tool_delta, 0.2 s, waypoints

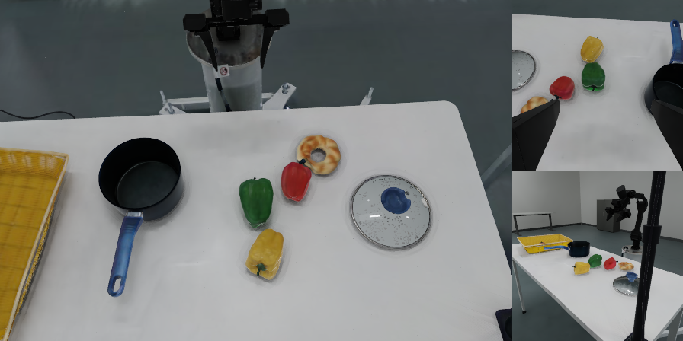R -39 627 560, 5 68 -73, -100 -2 -9, 80. Camera 896, -1 88 47, 100 1 0

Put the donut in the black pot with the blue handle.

R481453532503485495493
